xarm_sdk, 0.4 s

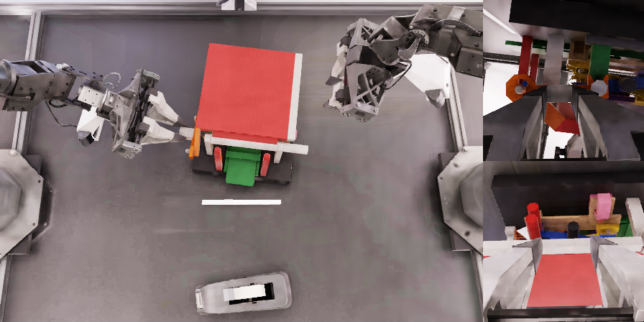R 157 -145 158, 6 35 -94, -99 16 0, 37. L 115 110 82, -19 -84 -51, 98 -14 -14, 18. Camera -161 14 798, 30 -2 -96, -1 -100 1
right.set_servo_cartesian([157.0, -145.3, 158.0, -180.0, 20.7, -99.0])
right.set_gripper_position(514)
left.set_servo_cartesian([114.9, 110.0, 82.1, -164.6, 57.9, 94.9])
left.set_gripper_position(248)

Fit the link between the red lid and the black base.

left.set_servo_cartesian([115.5, 111.9, 78.6, -163.7, 57.3, 96.7])
left.set_gripper_position(448)
